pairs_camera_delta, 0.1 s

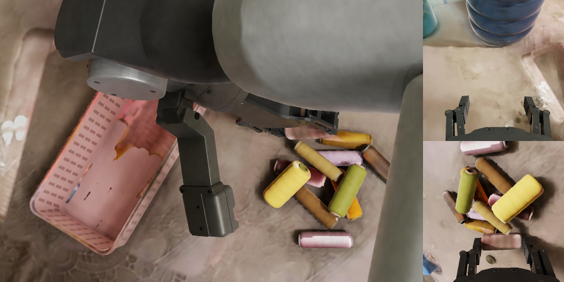R 99 -16 673, 61 23 76, -78 3 62, 55. L -486 -65 590, 56 -53 64, 82 49 -30, 72. Camera 692, -20 -22 -95

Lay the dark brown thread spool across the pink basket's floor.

R: position x=+0 y=+0 z=+0 rotation rx=+0.0 ry=+0.0 rz=-0.1 grip=-7
